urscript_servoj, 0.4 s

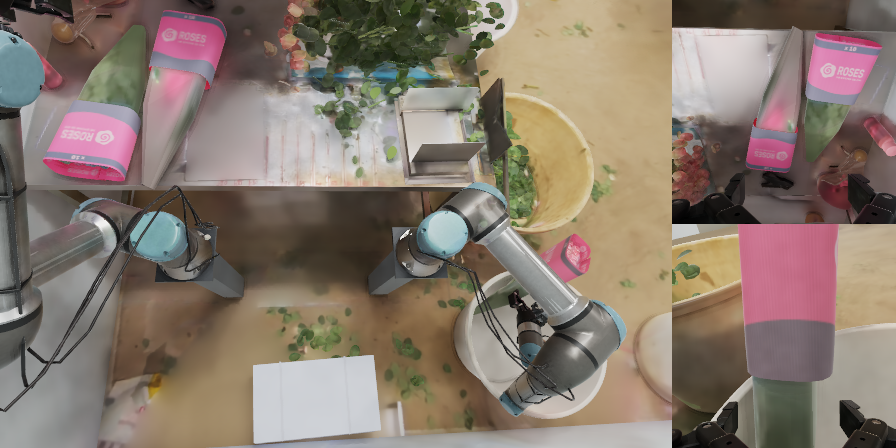R joints -53 0 69 48 43 -114, -113 -850 -313, 69 -39 -61, -59 -80 -15, 88. L joints 73 -128 88 -77 -81 -16, 290 443 564, 48 2 -88, -2 100 1, 88. Camera -248 -8 1097, 30 -7 -95, -3 -100 7
servoj([-0.9190, -0.0076, 1.2086, 0.8460, 0.7552, -1.9909]) # right
rq_move(0) # right
servoj([1.2679, -2.2269, 1.5278, -1.3471, -1.4114, -0.2813]) # left
rq_move(0) # left

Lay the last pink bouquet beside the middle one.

servoj([-0.9134, 0.0268, 1.1771, 0.8396, 0.7515, -1.9865]) # right
rq_move(1) # right
